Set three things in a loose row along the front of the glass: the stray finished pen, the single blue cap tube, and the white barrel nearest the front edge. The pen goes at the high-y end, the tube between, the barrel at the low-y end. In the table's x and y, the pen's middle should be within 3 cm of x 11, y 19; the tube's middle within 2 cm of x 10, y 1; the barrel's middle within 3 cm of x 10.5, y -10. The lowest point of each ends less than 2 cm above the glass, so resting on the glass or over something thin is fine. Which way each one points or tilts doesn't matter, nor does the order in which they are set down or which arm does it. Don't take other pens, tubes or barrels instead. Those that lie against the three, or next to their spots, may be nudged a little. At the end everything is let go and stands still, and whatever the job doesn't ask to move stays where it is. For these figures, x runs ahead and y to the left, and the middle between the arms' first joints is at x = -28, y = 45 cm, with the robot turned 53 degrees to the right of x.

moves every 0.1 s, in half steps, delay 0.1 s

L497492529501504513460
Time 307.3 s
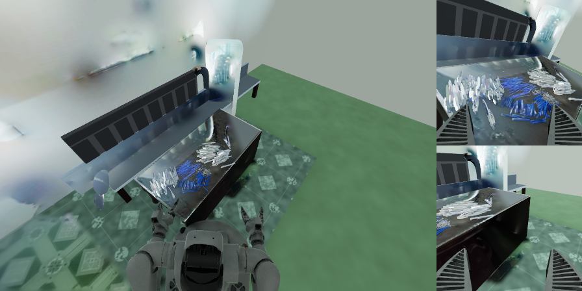C550 R560789364504538592600499496119e529735206 L427786371501536593595472510119e440738210

L495486558501510523460
L499480556502510521460e419570540
L499478558503508518463e415572553
L501480568501510519472
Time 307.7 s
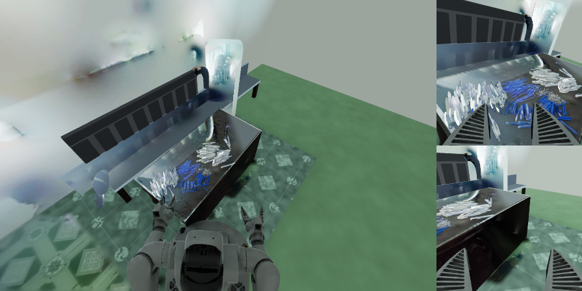C550 R560789364504538592600499496119e529735206 L426785380500537593598484506056e431749216

L499476578501510519493
L498480555501506513500
L495498553496504512500
L491518559488504513500
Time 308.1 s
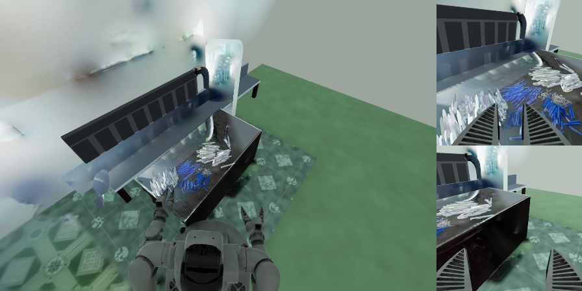C550 R560789364504538592600499496119e529735206 L426783391501538592600494501036e421764231

L489524571484506515500
L493508548493504509500
L493520537489502504500e469528585
L492552533475502503500e470530609
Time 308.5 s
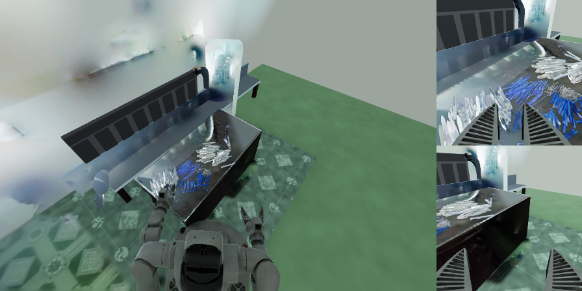C550 R560789364504538592600499496119e529735206 L424788401501547588600502498036e413775252

L489552537476502505500
L485538534473500502500
L485522521480498504500e374446584
L476530522467498502500e378440626
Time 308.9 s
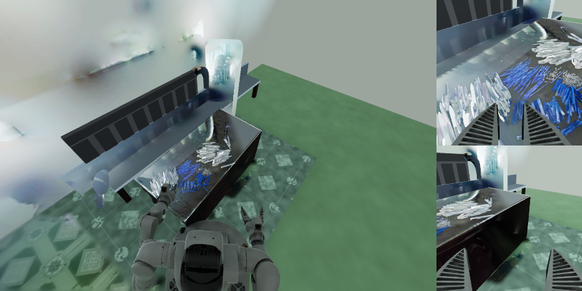C550 R560789364504538592600499496119e529735206 L425797406502558581600501496037e402775268

L466524524457494500500e249242653
L456516526448490499500e244142680
L431524510435480498500e292100692
L394532499423466500500e363110692
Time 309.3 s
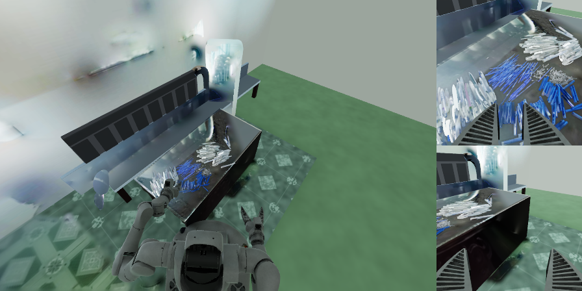C550 R560789364504538592600499496119e529735206 L434798411512565575599496487037e381758283

L358528494420452504500e425132680
L323506503438448512500e464210622
L302474522463446515500e483290556
L339452538488458513500e493376509
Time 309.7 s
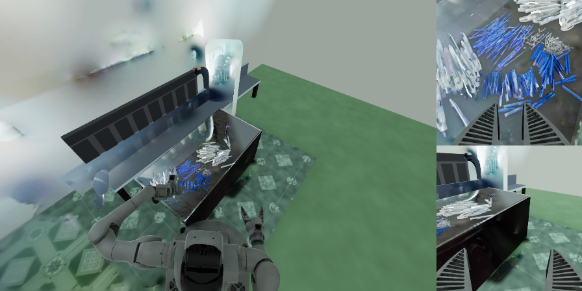C550 R560789364504538592600499496119e529735206 L433807406510587548599491495037e367721308

L426456531491476504500
L484488502474482495500
L477462518473476491500e521386580
L481448529481478495500e521392569
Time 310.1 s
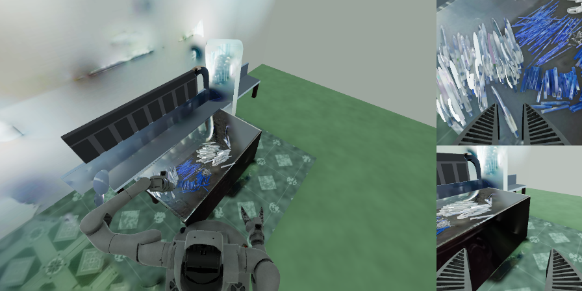C550 R560789364504538592600499496119e529735206 L419808405501593537599494510037e367705313

L476450522474474495500e534376581
L472452515465468494500e552364593
L461460511460462496500e568362602
L449466512458458502500e583366607
